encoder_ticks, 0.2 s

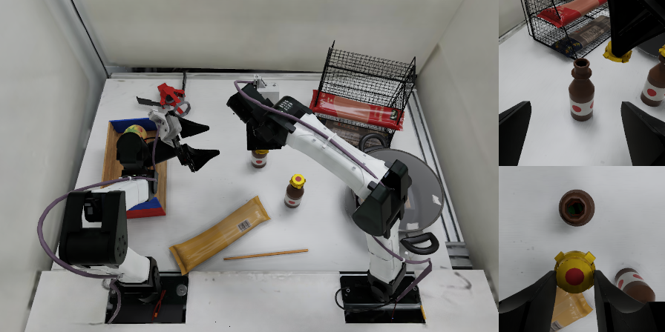R joints 49 115 118 -66 25 41, 341 6 198, 58 2 -82, 3 -100 0, 32. L joints 0 87 34 66 67 -11, 342 147 208, 39 -92 9, -92 -39 0, 80. Camera -155 46 951, 49 -1 -87, 0 -100 1
2606,3355,3385,1296,2336,2518,32,2050,3037,2431,2799,2806,1927,80

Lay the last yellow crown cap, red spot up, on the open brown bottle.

2590,3376,3413,1293,2329,2506,27,2050,3037,2431,2799,2806,1927,80
